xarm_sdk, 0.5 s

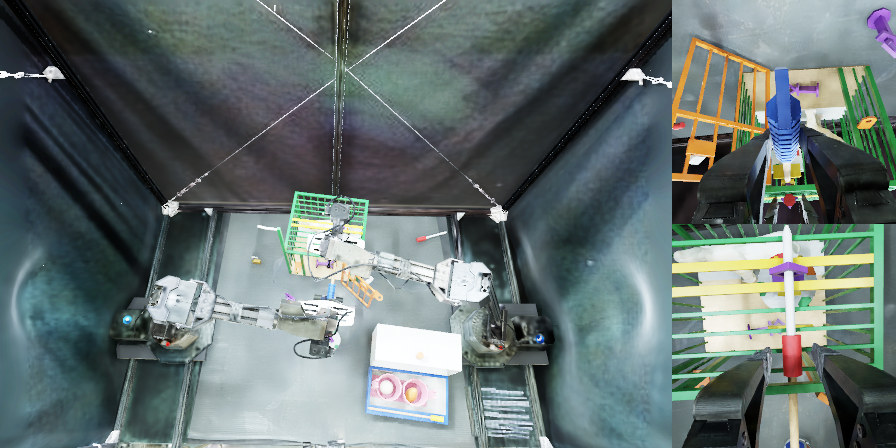R 207 -7 213, 44 -7 -90, -12 -99 1, 29. L 61 9 173, 48 -8 -87, 12 99 -2, 20. Camera -216 10 1234, 44 -1 -90, 1 -100 2
right.set_servo_cartesian([206.7, -7.1, 213.4, 179.1, -26.2, -6.6])
right.set_gripper_position(415)
left.set_servo_cartesian([61.1, 9.4, 173.0, -178.5, 29.3, 173.7])
left.set_gripper_position(280)

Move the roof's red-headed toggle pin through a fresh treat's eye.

right.set_servo_cartesian([206.4, -7.5, 243.0, 179.1, -26.2, -6.3])
right.set_gripper_position(423)
left.set_servo_cartesian([38.7, 13.2, 163.4, -179.7, 29.2, 172.9])
left.set_gripper_position(0)
